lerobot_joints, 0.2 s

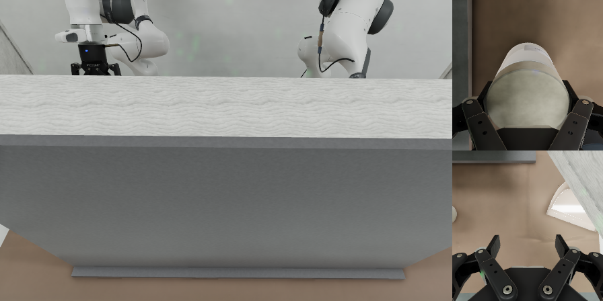R joints 9 -59 -16 -158 -16 128 6, 374 -447 273, 47 0 -88, 0 -100 0, 87. L joints -4 22 -28 -98 12 119 48, 600 143 105, 0 0 -100, -98 -18 0, 78. Camera 1055 -30 879, -60 0 -80, -1 100 1
{"right_j1.pos": 9.4, "right_j2.pos": -59.5, "right_j3.pos": -16.0, "right_j4.pos": -158.3, "right_j5.pos": -16.0, "right_j6.pos": 127.8, "right_j7.pos": 6.2, "right_grip.pos": 99, "left_j1.pos": -4.0, "left_j2.pos": 22.2, "left_j3.pos": -27.6, "left_j4.pos": -97.8, "left_j5.pos": 11.5, "left_j6.pos": 118.6, "left_j7.pos": 48.2, "left_grip.pos": 89}

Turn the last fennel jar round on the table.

{"right_j1.pos": 9.4, "right_j2.pos": -59.5, "right_j3.pos": -16.0, "right_j4.pos": -158.3, "right_j5.pos": -16.0, "right_j6.pos": 127.8, "right_j7.pos": 6.2, "right_grip.pos": 100, "left_j1.pos": -3.5, "left_j2.pos": 22.2, "left_j3.pos": -28.0, "left_j4.pos": -98.1, "left_j5.pos": 11.7, "left_j6.pos": 118.9, "left_j7.pos": 53.4, "left_grip.pos": 42}
